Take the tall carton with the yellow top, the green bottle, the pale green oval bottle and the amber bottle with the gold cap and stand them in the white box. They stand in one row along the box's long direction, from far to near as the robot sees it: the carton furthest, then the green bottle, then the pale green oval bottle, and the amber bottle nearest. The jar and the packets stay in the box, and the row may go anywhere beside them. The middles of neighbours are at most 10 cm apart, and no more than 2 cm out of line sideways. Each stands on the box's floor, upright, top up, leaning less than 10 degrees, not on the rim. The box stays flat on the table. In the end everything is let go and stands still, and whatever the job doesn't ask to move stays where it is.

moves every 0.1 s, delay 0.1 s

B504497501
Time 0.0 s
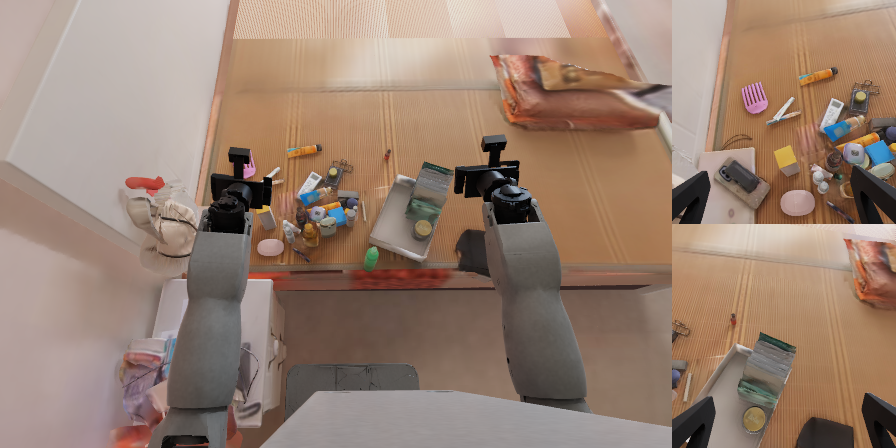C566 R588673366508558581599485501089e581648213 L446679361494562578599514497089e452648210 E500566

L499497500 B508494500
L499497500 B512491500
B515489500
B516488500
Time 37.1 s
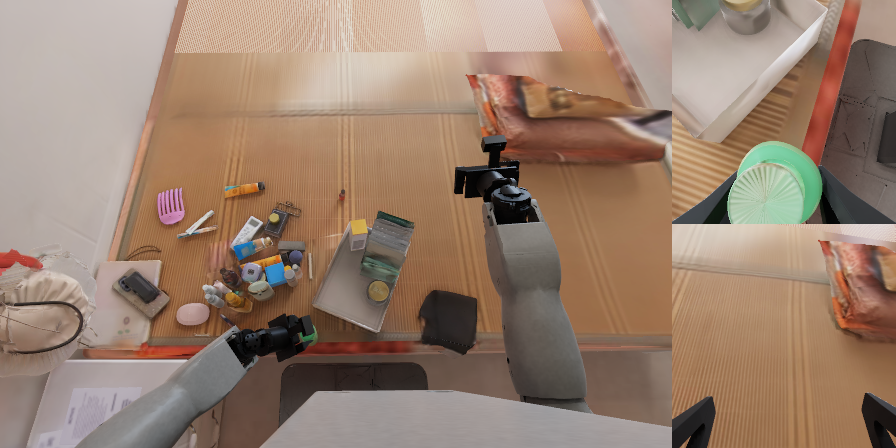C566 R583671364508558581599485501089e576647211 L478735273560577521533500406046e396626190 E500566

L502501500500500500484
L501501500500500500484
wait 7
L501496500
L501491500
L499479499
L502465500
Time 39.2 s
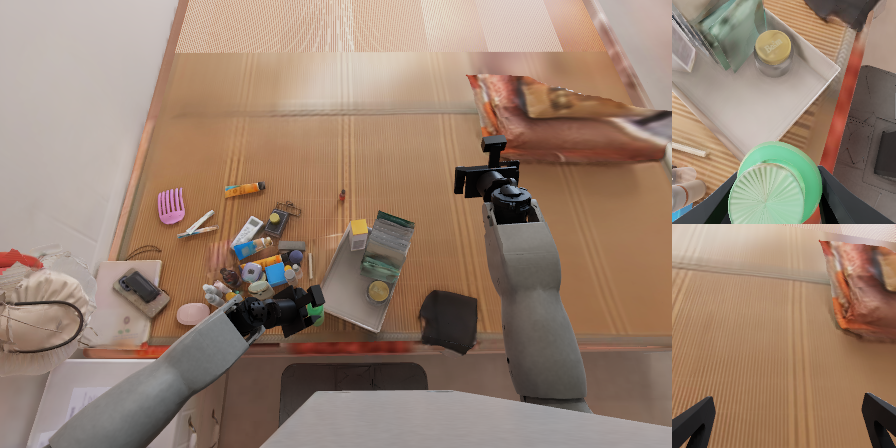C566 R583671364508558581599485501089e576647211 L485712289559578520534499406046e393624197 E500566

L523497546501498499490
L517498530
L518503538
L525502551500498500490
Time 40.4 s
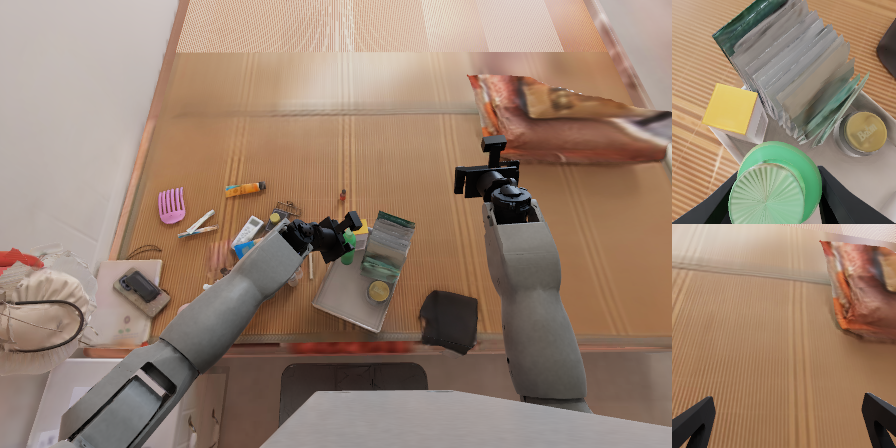C566 R583671364508558581599485501089e576647211 L505713331558578524539499408046e420638228 E500566

L502498502
L501498502
L501498502
L501498502
L501499502
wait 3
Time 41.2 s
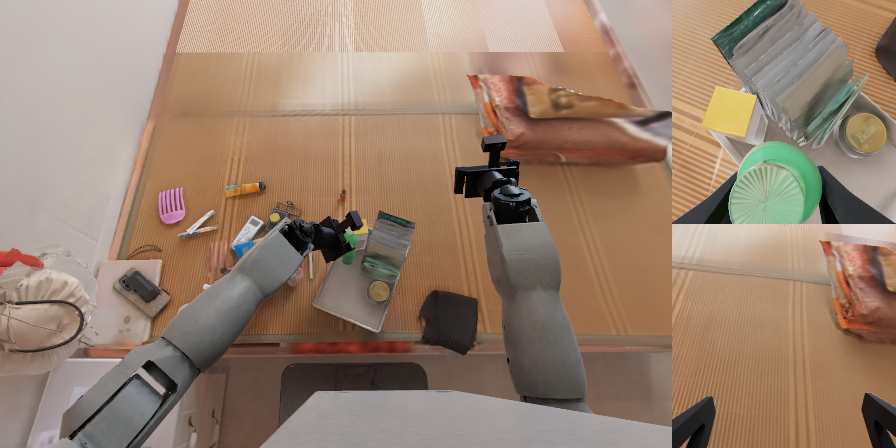C566 R583671364508558581599485501089e576647211 L506713331558578523538499408046e420638229 E500566

hold
L501504501
L502508503
L503520503
L504529503500499501490
L503532501
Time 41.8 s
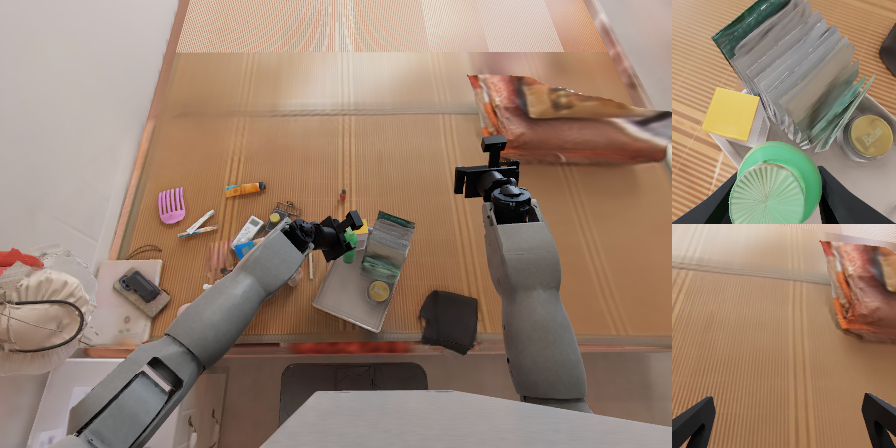C566 R583671364508558581599485501089e576647211 L506717333559577524538499408046e423639230 E500566

L503533498
L501530498
L500526499
L501519502
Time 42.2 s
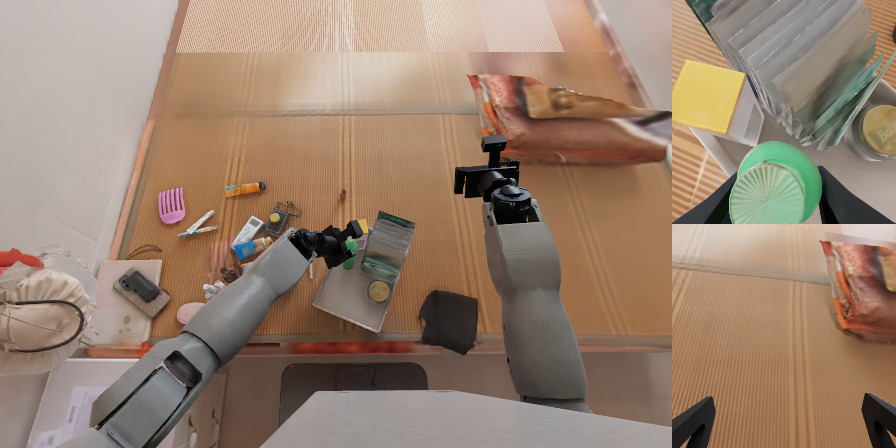C566 R583671364508558581599485501089e576647211 L507729331558578523539499408046e428640232 E500566

L500516502
L500511501
L501508500
L501505499500499500520
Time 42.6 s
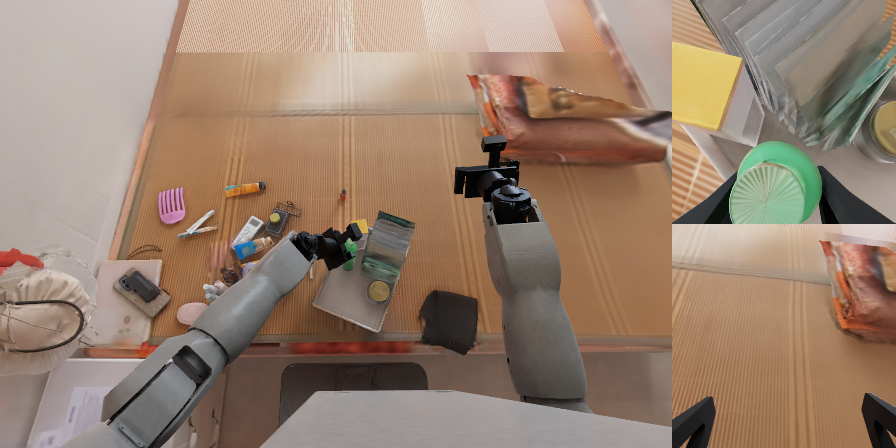C566 R583671364508558581599485501089e576647211 L507734332558578523539499408046e431641233 E500566

L500503500500499500520
L499503498500500500516
L498504497
L497505497
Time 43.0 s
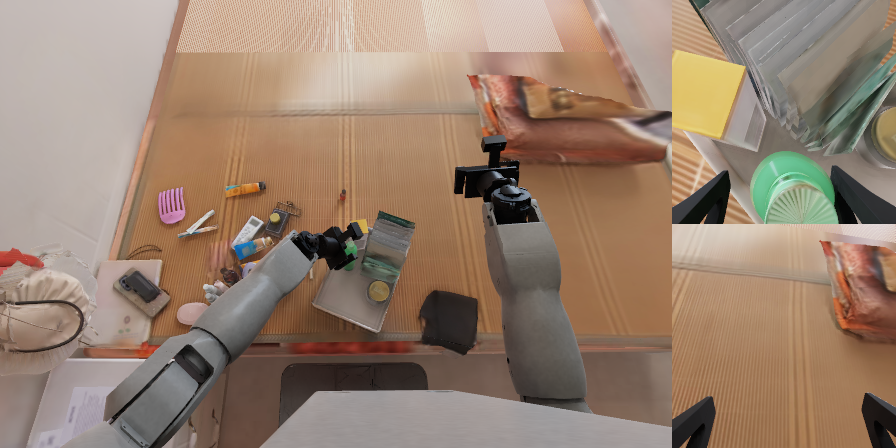C566 R583671364508558581599485501089e576647211 L508734333559577524539499408063e432641233 E500566

L497505497
L497505497
L497505496
L497505497
L498505497
L498504498
L498504498
L499504497
L499503498
L498503498
L498503498
L499503498
L499503499
L499503499
L499503499
L499502499
L499502499
L499503499
L499503499
L499502499
L500502499
L500503499
L499503499
L499502499
L499502499
L499503499
L499503499
L498498498
L496493498
L493480496
L488471496
L479464492
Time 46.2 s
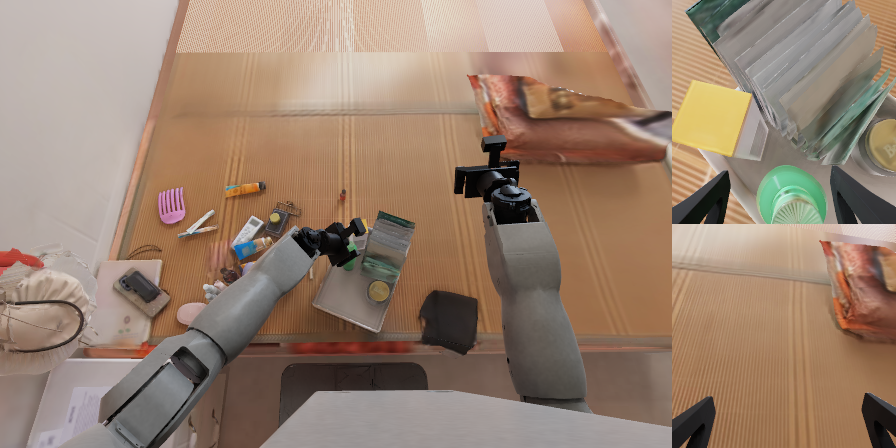C566 R583671364508558581599485501089e576647211 L509726334560576525539500408063e429640232 E500566

L476461489
L467467484498500503508
L457476481498500504508
L443489475497499508505
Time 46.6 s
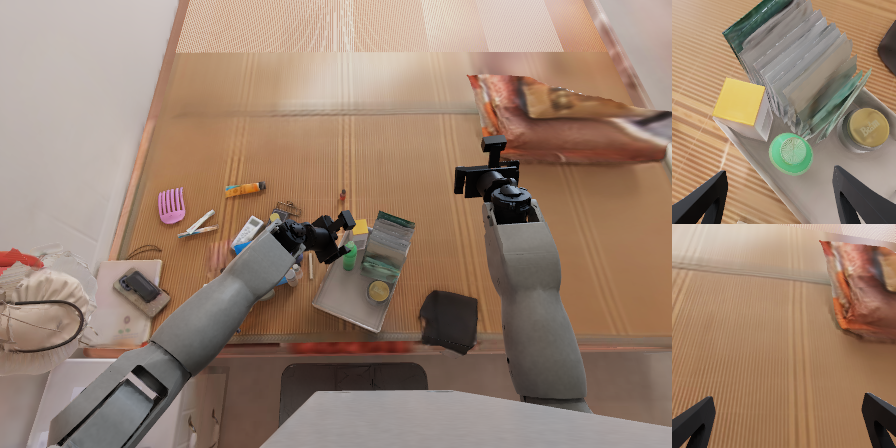C566 R583671364508558581599485501089e576647211 L500710330559577525539500408068e415636226 E500566

L432498469495499511500
L428504466494499512500
L427505467494499512500
L429503468494499512500
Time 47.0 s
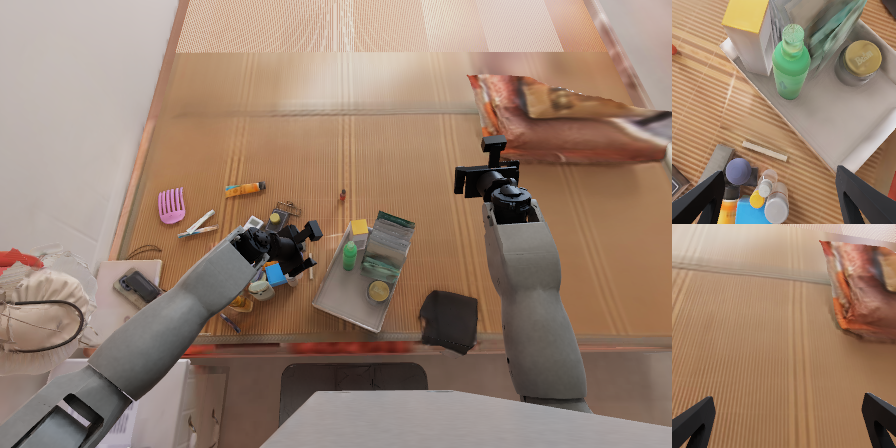C566 R583671364508558581599485501089e576647211 L475708320548585521540500409070e398628218 E500566

L430502468495500512500
L433506470495500511500
L436511470495500510500
L449520476496499507500e484486484
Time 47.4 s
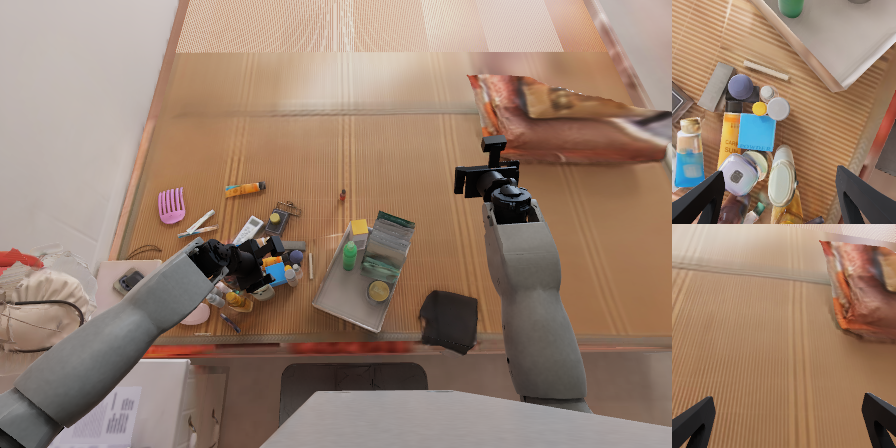C566 R583671364508558581599485501089e576647211 L449709309535592516541500409070e384617211 E500566

L460528480498499504500e494495487
L479539486
L491547488
L499541494
